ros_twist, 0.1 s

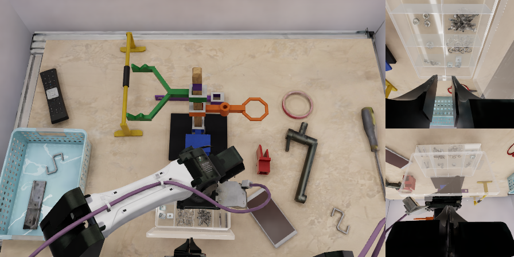R 63 22 203, 41 -2 -91, 4 100 0, 0. L 190 33 94, 1 -1 -100, -100 4 -1, 22. Camera -7 1 983, 40 2 -92, 0 -100 -2

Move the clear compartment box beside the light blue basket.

right_twist: {linear: {x: 0.000, y: 0.000, z: 0.000}, angular: {x: 0.00, y: 0.00, z: 0.00}}
right_gripper: {position: 0.000}
left_twist: {linear: {x: 0.009, y: -0.013, z: -0.044}, angular: {x: -0.03, y: -0.02, z: -0.01}}
left_gripper: {position: 0.021}
